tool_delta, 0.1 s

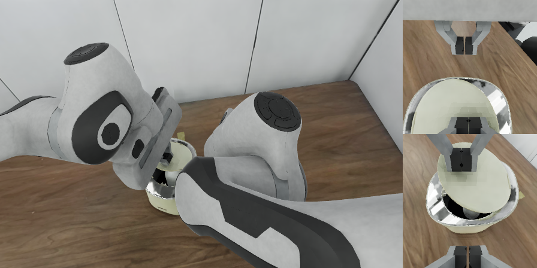R 8 558 258, -33 94 12, 34 0 94, 2. L -78 542 283, 32 94 -12, -34 0 -94, 0. Camera 752, 0 84 54, 100 0 0

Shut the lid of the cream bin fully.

R499500501500499500498 L490509525501500500499
